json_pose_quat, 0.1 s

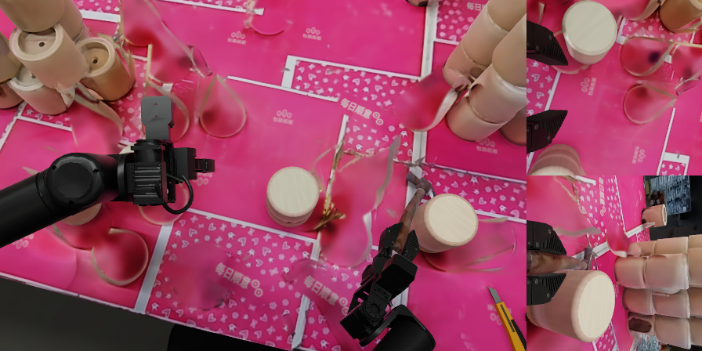R 416 -294 117, 80 -39 -45, -45 -89 -2, 25. L 460 201 245, 30 6 -95, 19 -98 0, 62. Camera 214 5 1021, 31 5 -95, 14 -99 0
{"right": {"position": [0.416, -0.294, 0.117], "rotation": [0.113, 0.829, -0.200, 0.511], "gripper": 0.025}, "left": {"position": [0.460, 0.201, 0.245], "rotation": [0.016, -0.984, -0.092, -0.152], "gripper": 0.062}}

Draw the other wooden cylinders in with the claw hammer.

{"right": {"position": [0.410, -0.295, 0.111], "rotation": [0.118, 0.833, -0.196, 0.504], "gripper": 0.000}, "left": {"rotation": [0.016, -0.984, -0.093, -0.152]}}
